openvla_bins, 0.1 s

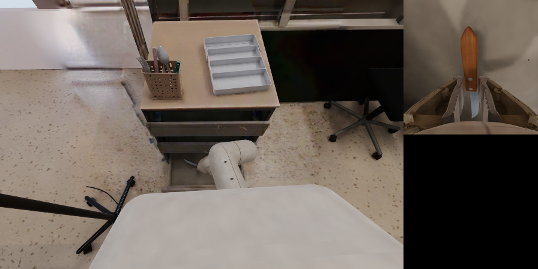R -11 233 1382, -26 21 94, -44 84 -30, 16. Camera 1454, 0 -46 -89

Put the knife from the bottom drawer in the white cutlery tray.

131 130 111 126 131 135 0
